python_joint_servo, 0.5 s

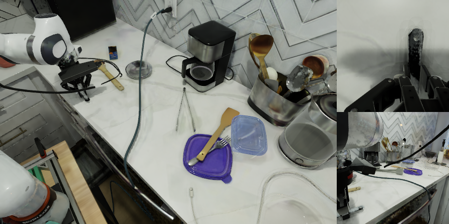R joints 23 -8 24 -142 1 133 -45, 313 325 13, 0 -5 -100, -100 -1 0, 19. Camera 237 -420 654, 38 51 -77, 80 -60 0
arm.servo_j([0.398, -0.133, 0.425, -2.472, 0.021, 2.323, -0.786])
arm.gripper.move(0.019)

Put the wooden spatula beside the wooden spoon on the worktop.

arm.servo_j([0.385, -0.249, 0.393, -2.425, 0.066, 2.163, -0.827])
arm.gripper.move(0.037)
